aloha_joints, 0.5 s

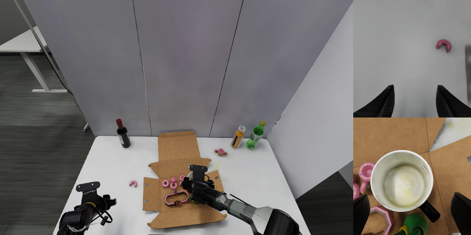R joints 53 104 -67 -40 48 81, 321 -64 129, 55 -5 -84, -9 -100 0, 84. L joints 10 43 -35 0 52 -2, 198 341 208, 55 10 -83, 21 -98 2, 44. Camera -46 32 945, 71 2 -71, 3 -100 1
[0.168, 0.754, -0.619, -0.006, 0.911, -0.034, 0.44, 0.928, 1.814, -1.167, -0.695, 0.830, 1.422, 0.85]

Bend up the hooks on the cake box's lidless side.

[-0.071, 0.961, -0.585, -0.026, 0.952, -0.239, 0.22, 0.732, 1.640, -1.103, -0.338, 0.896, 0.801, 0.44]
